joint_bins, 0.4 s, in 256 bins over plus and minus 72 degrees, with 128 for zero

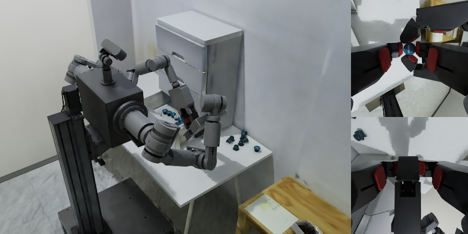R joints 148 -91 68 100 56 -116 -29, 434 -116 166, 15 57 -81, -99 7 -13, 11. L joints -146 -107 149 -83 -48 85 -73, 432 -130 174, 8 -56 -82, -17 -82 54, 49. Camera -550 -1267 1316, 49 67 -56, 81 -59 0

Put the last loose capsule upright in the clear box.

127 129 129 129 128 129 126 4 129 128 129 129 129 127 128 62
